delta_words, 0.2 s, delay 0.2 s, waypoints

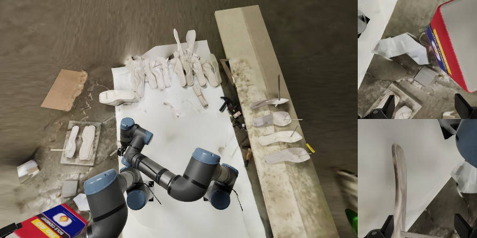R -369 1093 3, -27 83 -49, -40 -56 -72, 87. L -694 718 -330, 0 100 -1, -81 0 -59, 87. Camera 1215, 0 98 21, 100 0 0

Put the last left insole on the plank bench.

R right 1 down 50 near 1 tipaway 0 open 1 L up 1 tipaway 0 open 1
